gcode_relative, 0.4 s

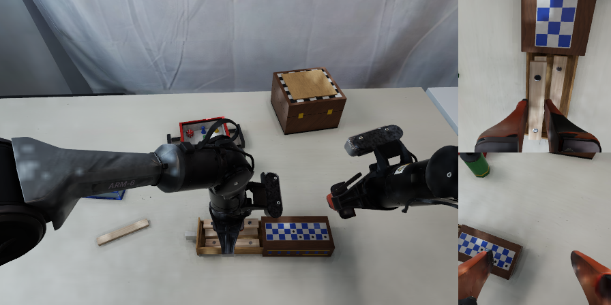R 236 -263 138, 50 15 -85, 28 -96 0, 91. L 231 -32 58, 17 -1 -98, -98 2 -17, 18. Camera -75 -37 592, 68 0 -73, -3 -100 -3

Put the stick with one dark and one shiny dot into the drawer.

T1 G91 G1 X0.0 Y0.0 Z0.0 A0.0 B0.0 C0.0 S91.6
T2 G91 G1 X-1.4 Y-0.7 Z-12.1 A-1.5 B0.1 C-0.5 S0.0
